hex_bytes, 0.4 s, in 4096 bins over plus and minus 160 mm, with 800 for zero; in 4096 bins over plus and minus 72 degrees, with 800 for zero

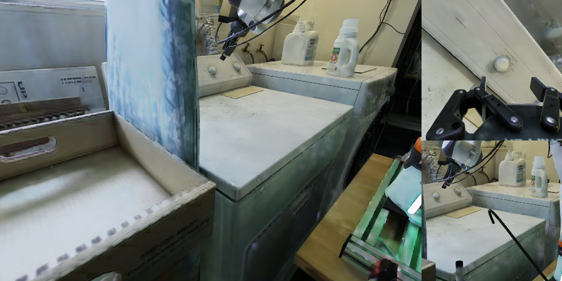R 54 73 968, -46 75 47, 15 -46 88, 76. Camera 258, 0 46 89, 100 0 0

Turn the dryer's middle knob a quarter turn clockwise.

7FD80680180080080026E
